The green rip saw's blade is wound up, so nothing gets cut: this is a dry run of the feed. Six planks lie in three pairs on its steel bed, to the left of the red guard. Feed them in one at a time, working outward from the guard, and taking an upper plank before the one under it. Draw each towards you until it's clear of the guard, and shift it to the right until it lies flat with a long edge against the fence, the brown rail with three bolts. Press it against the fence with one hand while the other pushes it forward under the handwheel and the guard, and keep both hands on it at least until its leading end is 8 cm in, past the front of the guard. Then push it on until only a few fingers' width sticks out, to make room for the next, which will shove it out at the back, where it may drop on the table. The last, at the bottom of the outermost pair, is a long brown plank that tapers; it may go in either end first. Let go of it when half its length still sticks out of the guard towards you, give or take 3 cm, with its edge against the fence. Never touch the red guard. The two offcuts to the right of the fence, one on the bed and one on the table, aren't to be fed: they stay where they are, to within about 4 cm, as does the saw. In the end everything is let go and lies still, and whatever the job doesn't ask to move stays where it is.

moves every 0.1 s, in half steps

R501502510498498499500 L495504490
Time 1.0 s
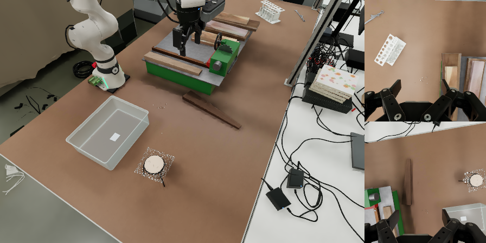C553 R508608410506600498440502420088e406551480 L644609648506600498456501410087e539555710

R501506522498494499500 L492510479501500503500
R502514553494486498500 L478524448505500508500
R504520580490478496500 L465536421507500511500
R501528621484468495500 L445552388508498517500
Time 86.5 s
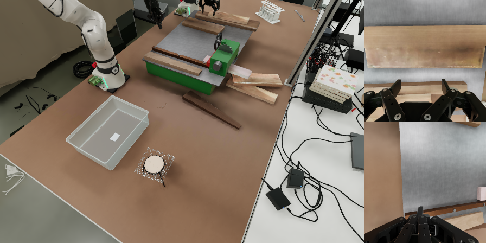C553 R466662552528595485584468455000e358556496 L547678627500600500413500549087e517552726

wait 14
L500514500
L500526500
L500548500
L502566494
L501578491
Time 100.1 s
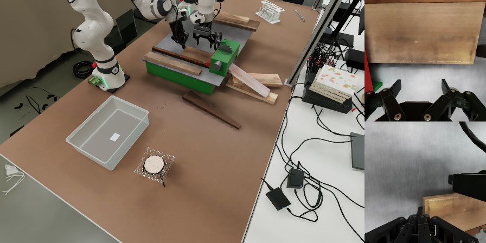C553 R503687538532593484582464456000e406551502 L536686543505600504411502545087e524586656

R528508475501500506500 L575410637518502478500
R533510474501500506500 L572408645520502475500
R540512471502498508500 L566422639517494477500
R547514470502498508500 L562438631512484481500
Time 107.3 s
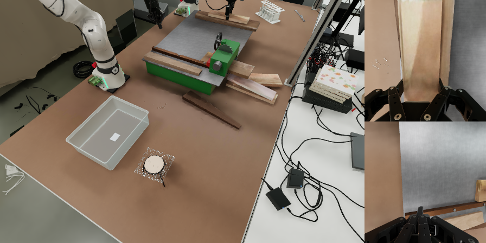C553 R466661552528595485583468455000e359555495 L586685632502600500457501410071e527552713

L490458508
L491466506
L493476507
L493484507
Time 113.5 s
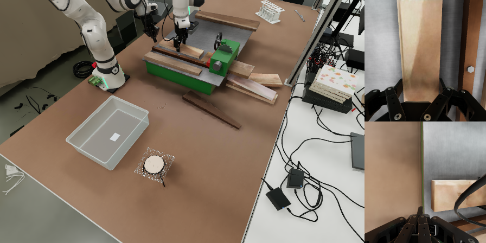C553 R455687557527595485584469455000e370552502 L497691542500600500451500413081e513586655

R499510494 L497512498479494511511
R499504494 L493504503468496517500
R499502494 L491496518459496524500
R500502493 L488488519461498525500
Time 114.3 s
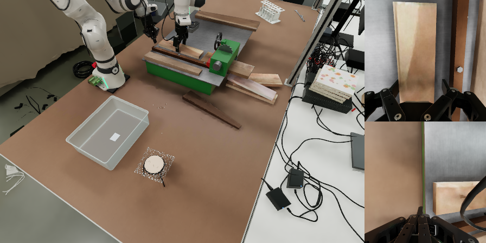C553 R454689557527595485584469455000e371552503 L496690538496599490452489413088e513583657

L505506503
L505508503
L505508503
L503508502
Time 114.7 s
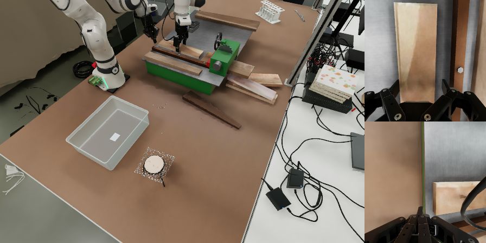C553 R454689557527595485584469455000e371552503 L497691538496599490452489413088e513583657

L502506501
L502506501
hold
hold
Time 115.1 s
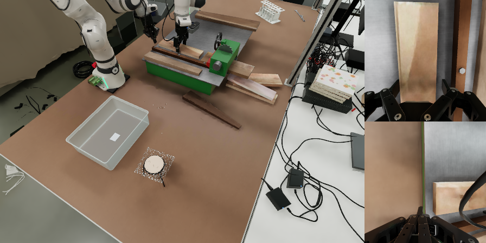C553 R454689557527595485584469455000e371552503 L497691539496599490452490413088e514584657

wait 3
R504498498 L501494498493498503500
R506496494 L499488497489498507500
R506496494 L499484494481498512500
R503496495 L494482498476498516500
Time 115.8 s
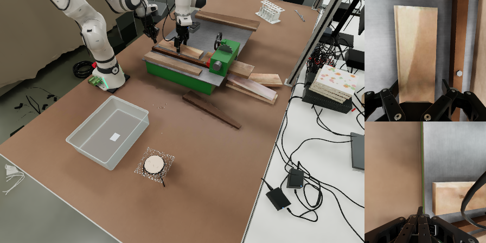C553 R455689557527595485584469454000e371552503 L498691537495599486453485413088e514583658

R502496497 L487480499475500517500
R502496497 L482482498474502519500
R502496497 L478484493477502518500
R502496497 L476488490478502517500
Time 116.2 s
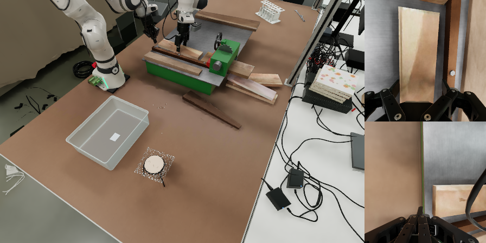C553 R455688557527595485584469454000e371552503 L497690534489596475455473415088e516580660

R502496497 L475490487482502514500
R502498497 L474492486483502513500
L475492487487502509500
L479494489490502508500
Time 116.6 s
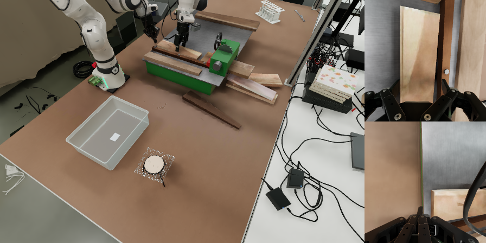C553 R455688557527595485583469454000e371552503 L495689532486594470456467416088e517580660

L482496491491502506500
L484496492494502506500
L485498493494502506500
L485498493494502506500
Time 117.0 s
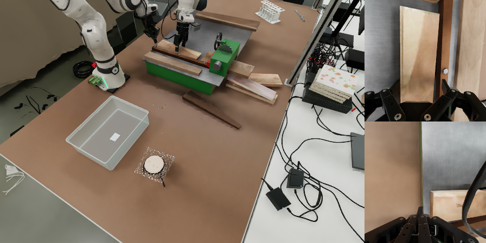C553 R455688556527595485584469455000e371552503 L495689532486594470457467416088e517580660

L485498493494502506500
L485498493494502506500
L488498497495502504500
L493500500
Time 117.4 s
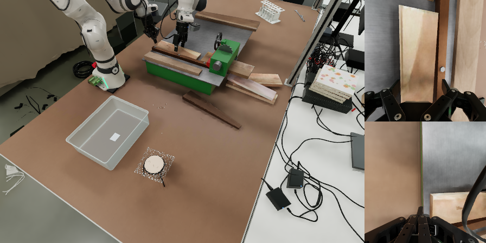C553 R455688556527595485584469455000e371552503 L493688531484593468457464417088e517580660

hold
hold
hold
hold
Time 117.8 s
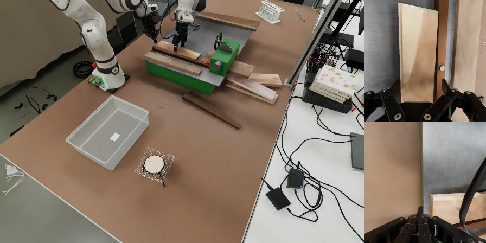C553 R455688556527595485584469455000e371552503 L493689531483593467457463418088e517580660

L503500502
L503500502
L503500502
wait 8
R504502498 L498496499
R513504491 L495492492
R523506486 L491492487
R532506480 L489490484
R544506476 L488490481
R548506473 L487492480
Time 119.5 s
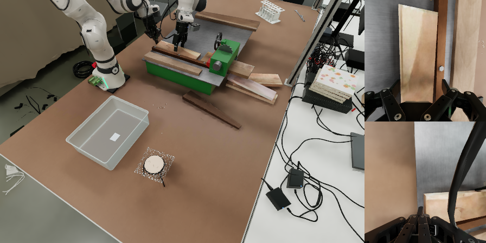C553 R459688553527595484583469454000e371552503 L493688531483593467457463418088e517580660

R553506472 L496494476
R556508471 L503496473
R558508472 L511498471
R556508474 L513502468
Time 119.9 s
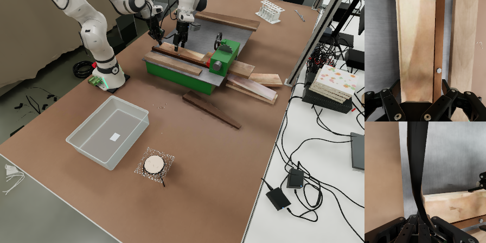C553 R465687549528595484583468454000e374552504 L494687529483593467457463418088e517581659

R558510475 L515502465
R561510475 L517504466
R563510476 L515502465
R564510477 L513502464
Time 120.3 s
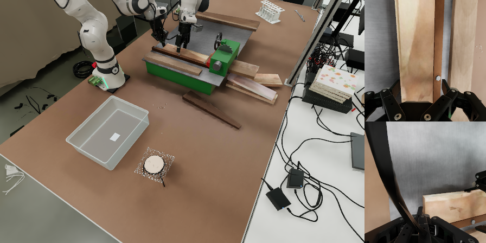C553 R471687545528595484583467454000e377551505 L498688527484593467457463418088e519583658

R566510478 L512502463
R566510478 L512502463
R566510478 L510502461
R568510474 L508500460
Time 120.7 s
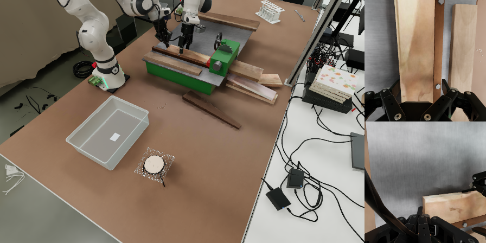C553 R477687542528595484583467455000e382551506 L502688524484593467456464418088e520584656

R569512473 L504500460
R571512469 L502498459
R574510469 L504500460
R573510470 L502500459
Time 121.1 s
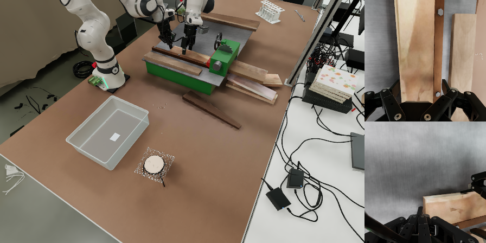C553 R483688539528595484583467455000e387550506 L506688522485593468456464417088e521586655

R575508471 L499500457
R576508470 L499500457
R574506469 L499498457
R577506464 L496498457
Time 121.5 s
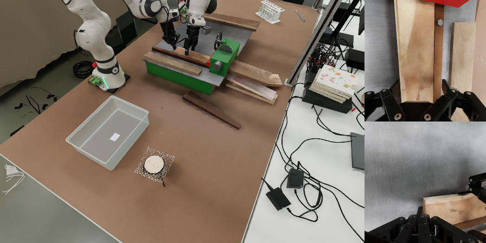C553 R488688537528595484583468455000e392550505 L510688520485594468456465417088e522588654

R575506464 L497498460
R577506464e574504480 L500498462
R586506457 L509498456495500504500
R500500500500500500500 L500500500500500500500
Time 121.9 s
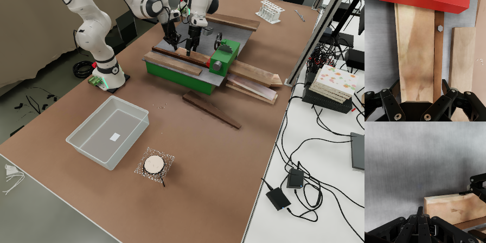C553 R489688536528595484584468456000e393550505 L512688519485594469456465417088e523590653

R500500500 L500500500
R505498496
R504500498
R504500498
R504500498
R509502496 L499496494
R517504492 L493494489
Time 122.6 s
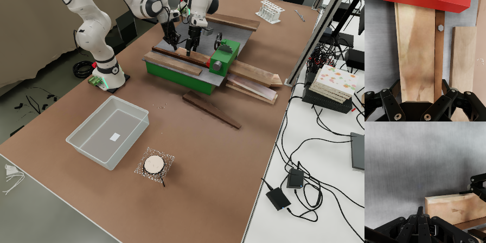C553 R489688536528595484584467456000e393550505 L512688519485594469456466417088e523590653

R527504487 L491494487
R538504481499502497500 L491494487
R547502482 L495494485
R550502484 L497494482
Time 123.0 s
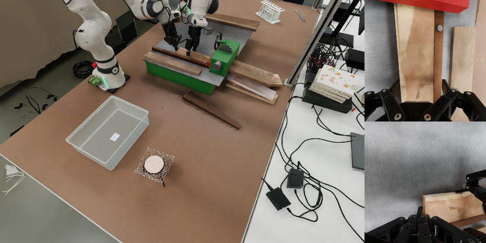C553 R491687534530594482583466457000e394550504 L512688519485594469456465417088e523590653

R555502485502502497500 L499496478
R559502485 L498496477
R559504485 L499498476
R561504486504504498500 L495500473
